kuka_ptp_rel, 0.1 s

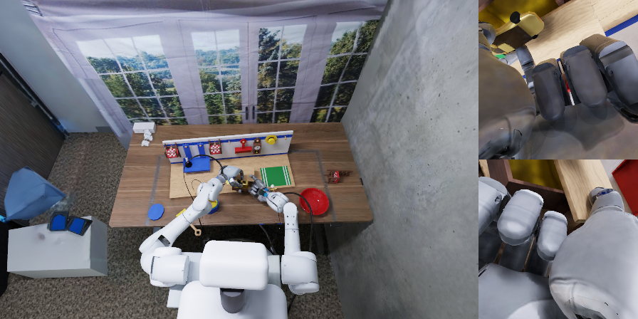R joints -57 -4 -1 -107 80 -50 -49, 569 -72 83, 64 77 0, 3 -2 100, 37, tips -58 -135 244, -55 -180 244, -21 -128 155, -1 -126 152, 16 -134 143. L joints 40 33 39 -123 50 29 -43, 517 -21 136, -2 -24 -97, 100 -2 -2, 26, tips -71 156 216, -71 191 216, -33 154 119, -11 157 116, 4 170 108. Camera -157 -15 1381, 55 0 -83, 1 -100 0

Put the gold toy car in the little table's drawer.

R: GRIP(0.0)
L: PTP_REL {A1 0.48, A2 -0.09, A3 -0.32, A4 0.34, A5 -0.50, A6 -0.11, A7 0.83}
L: GRIP(0.0)
